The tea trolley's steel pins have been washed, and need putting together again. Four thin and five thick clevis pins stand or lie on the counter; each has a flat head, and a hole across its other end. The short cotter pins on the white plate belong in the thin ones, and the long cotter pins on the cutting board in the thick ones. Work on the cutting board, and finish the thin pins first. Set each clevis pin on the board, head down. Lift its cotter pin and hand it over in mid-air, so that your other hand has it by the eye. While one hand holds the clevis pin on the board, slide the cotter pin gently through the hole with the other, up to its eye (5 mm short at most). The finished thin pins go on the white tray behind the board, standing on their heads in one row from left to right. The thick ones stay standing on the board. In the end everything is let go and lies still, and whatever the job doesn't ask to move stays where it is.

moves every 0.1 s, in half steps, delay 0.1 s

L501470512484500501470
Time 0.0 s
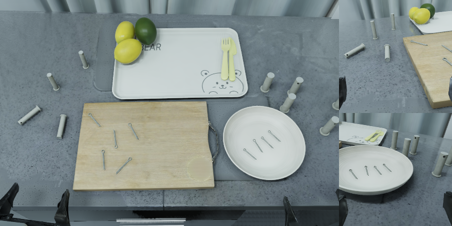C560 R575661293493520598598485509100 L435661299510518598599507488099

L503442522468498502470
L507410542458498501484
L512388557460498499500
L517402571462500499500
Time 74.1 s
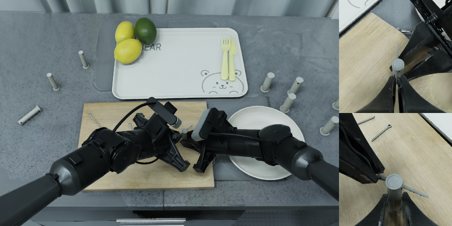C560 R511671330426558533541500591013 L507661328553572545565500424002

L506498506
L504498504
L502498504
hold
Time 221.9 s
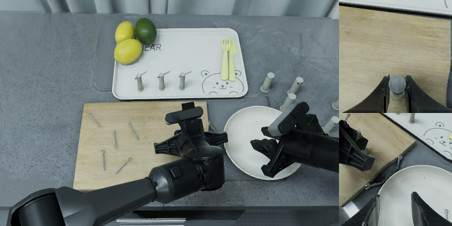C560 R548647319447568552569499572031 L511667332489575565599500517012

L504506502
hold
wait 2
L502502500500500498520
L502500500500500498520
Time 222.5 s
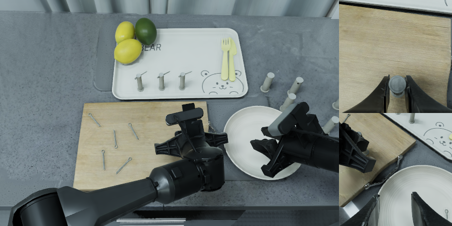C560 R548647319447568552569499572031 L511667332489575565599499517014

L500500500500500500515
hold
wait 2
R504500506496500496500 L503478480504500496500
R507500512489500493500 L505456462507500491500
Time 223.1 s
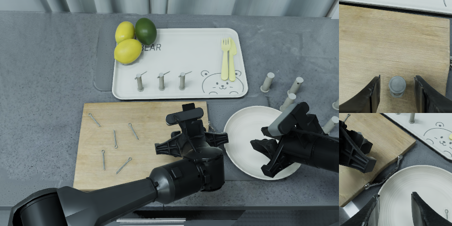C560 R548647320447568551569499572031 L511667332490575565599499517031

R509500511487500491500 L505452460507498489500
R511508511485500489500 L503440456509498489500
R513516511483500487500 L501436454509498489500
R511516509485500489500 L499446462509498491500
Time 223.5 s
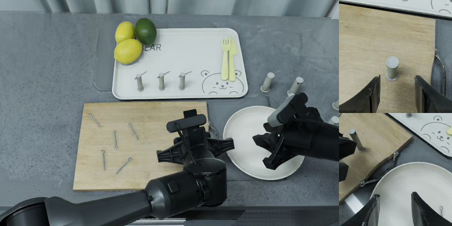C560 R550648322451573547569501572031 L514660325495573568599492515031

R515518509485500487488 L473470482494506502500
R517522511483500483488 L446494498479514513500
R521526515483502481493 L426510503467522522500
R525528516481502479500 L422518507461528523500
